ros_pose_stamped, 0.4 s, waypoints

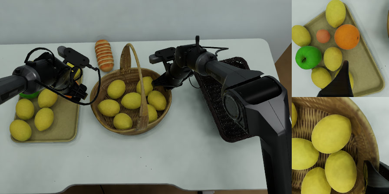R 453 -98 69, 10 13 -99, 38 -92 -9, 8. L 401 221 155, 35 9 -93, -44 -86 -25, 70. Camera -1 6 849, 47 -3 -88, -2 -100 2
right_pose: {position: {x: 0.4526, y: -0.0976, z: 0.0688}, orientation: {x: -0.978, y: -0.190, z: -0.061, w: 0.057}}
right_gripper: {position: 0.0083}
left_pose: {position: {x: 0.4013, y: 0.2207, z: 0.1554}, orientation: {x: -0.951, y: 0.246, z: -0.164, w: 0.088}}
left_gripper: {position: 0.0697}

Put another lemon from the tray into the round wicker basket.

right_pose: {position: {x: 0.4469, y: -0.1018, z: 0.0639}, orientation: {x: -0.979, y: -0.189, z: -0.048, w: 0.053}}
right_gripper: {position: 0.0000}
left_pose: {position: {x: 0.3505, y: 0.3118, z: 0.1385}, orientation: {x: -0.989, y: 0.135, z: -0.026, w: 0.060}}
left_gripper: {position: 0.0700}
